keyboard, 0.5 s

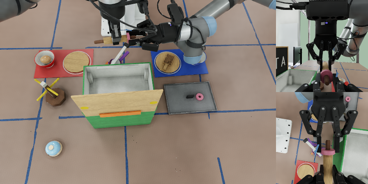R -59 503 435, -1 100 0, 22 0 -98, 24. L -4 511 448, -98 0 -22, -22 0 98, 36. Camera 810, 4 91 41, 100 -4 0

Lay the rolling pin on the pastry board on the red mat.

R> x24 L> d32 w7 l1 z14
